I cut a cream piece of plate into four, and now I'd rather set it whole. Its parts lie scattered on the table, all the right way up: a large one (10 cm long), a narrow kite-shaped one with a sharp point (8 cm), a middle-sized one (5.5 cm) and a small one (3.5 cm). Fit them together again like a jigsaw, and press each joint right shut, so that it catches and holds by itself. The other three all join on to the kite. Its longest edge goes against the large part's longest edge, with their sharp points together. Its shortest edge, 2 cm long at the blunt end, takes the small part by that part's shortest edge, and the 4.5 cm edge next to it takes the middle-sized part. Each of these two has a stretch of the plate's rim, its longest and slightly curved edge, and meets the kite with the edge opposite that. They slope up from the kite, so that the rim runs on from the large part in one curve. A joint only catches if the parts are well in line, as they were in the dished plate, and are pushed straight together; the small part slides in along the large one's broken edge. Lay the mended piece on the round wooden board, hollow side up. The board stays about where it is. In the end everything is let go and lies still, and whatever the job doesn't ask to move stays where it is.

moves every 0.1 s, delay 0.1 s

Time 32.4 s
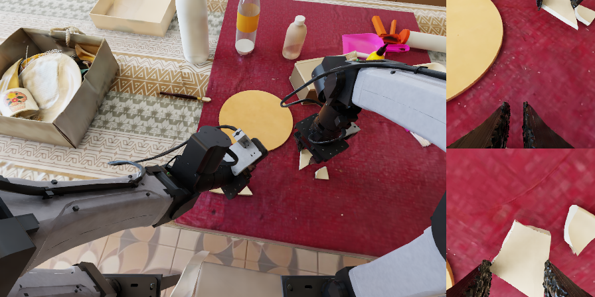C563 R551630311499600497547498412040 L519628302570560539551496414012

R484489505504535499500 L536497505510512487500
R488496505505528499500 L530493506510509488500
R490503506505521499500 L524492507509507490500
R494509505504513499500 L518488506509505491500
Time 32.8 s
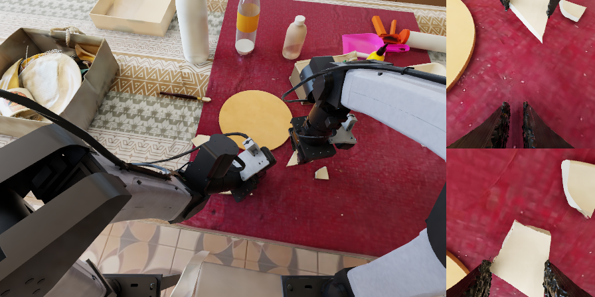C563 R547630311499600498517498401040 L525634302576555534544496410012

R496511504504507499500 L515485506508504492500
R497507505503503499500 L513485504506503493500
R497503504 L512487503505503495500
R497500504 L511489502504503496500
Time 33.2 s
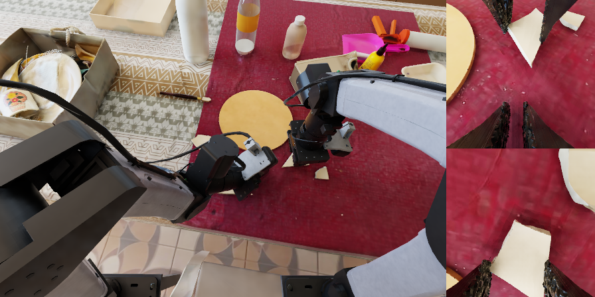C563 R547634311499600500507500400040 L527633303578551536543497410012

R498498503 L510490501504503496500
R498498502 L510490502504503496500
R498498501 L510490502504503496500
R498498501 L510490502504503496500
